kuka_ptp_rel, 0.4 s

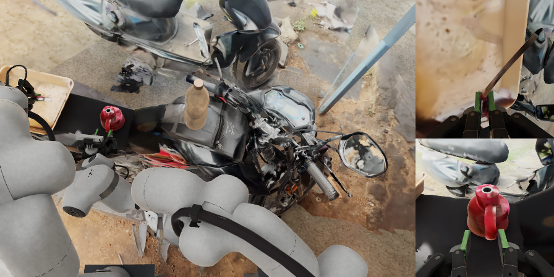R joints 52 62 19 -68 -101 115 127, 533 364 914, 92 -2 -38, -4 -100 -6, 43. L joints 5 31 26 -106 -68 148 3, 660 622 963, 56 -6 -83, 81 -18 56, 13. Camera 72 1 1928, 40 -3 -92, -1 -100 2

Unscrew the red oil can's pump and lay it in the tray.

R: PTP_REL {A1 1.00, A2 -4.20, A3 0.75, A4 -4.79, A5 1.18, A6 -2.00, A7 0.95}
R: GRIP(90.7)
L: PTP_REL {A1 4.36, A2 4.31, A3 -3.36, A4 3.63, A5 -1.72, A6 0.16, A7 2.98}
L: GRIP(0.0)
